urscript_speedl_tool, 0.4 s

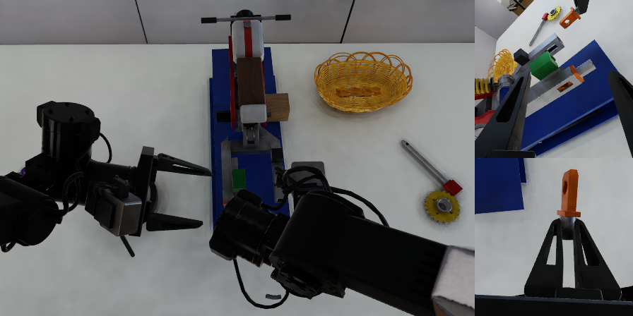R 112 582 168, 25 88 41, 97 -25 -5, 13. L -54 533 208, 97 25 -5, -20 62 -76, 69. Camera 684, 0 89 45, 100 0 0

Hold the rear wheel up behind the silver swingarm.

speedl(in_tool([0.007, -0.048, -0.024, 0.02, 0.21, -0.07]), a=5) # right
rq_move(255) # right
speedl(in_tool([0.000, 0.000, 0.000, 0.00, 0.00, 0.00]), a=5) # left
rq_move(70) # left
